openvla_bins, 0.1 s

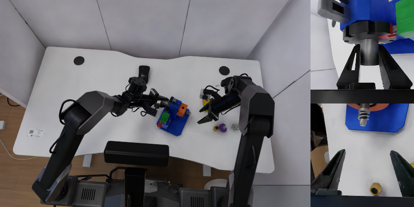R 206 56 909, -64 46 62, 28 -61 74, 73. L 45 -5 924, 86 6 51, -31 85 43, 26. Camera 947, 1 -38 -93

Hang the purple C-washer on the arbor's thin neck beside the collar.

133 130 128 136 134 118 203 128 128 128 128 128 128 38
